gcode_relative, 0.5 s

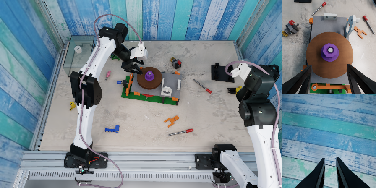R 242 -421 390, 67 -73 -13, 20 1 98, 18. L 399 52 198, -10 -67 -74, -99 11 4, 57. Camera -177 29 949, 49 2 -87, 2 -100 -2

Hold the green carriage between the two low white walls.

T2 G91 G1 X45.8 Y13.9 Z-34.2 A5.5 B-4.3 C14.7 S58.5
